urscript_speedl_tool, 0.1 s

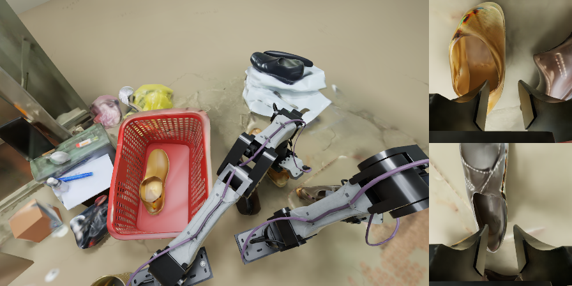R 408 807 197, 38 89 25, -13 32 -94, 39. L 213 800 360, 12 97 -23, -80 -4 -60, 44. Camera 895, 0 88 48, 100 0 0

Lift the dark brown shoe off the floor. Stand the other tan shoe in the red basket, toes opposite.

speedl(in_tool([0.000, 0.000, 0.000, 0.00, 0.00, 0.00]), a=5) # right
rq_move(138) # right
speedl(in_tool([0.014, 0.008, 0.015, -0.06, 0.01, -0.02]), a=5) # left
rq_move(126) # left
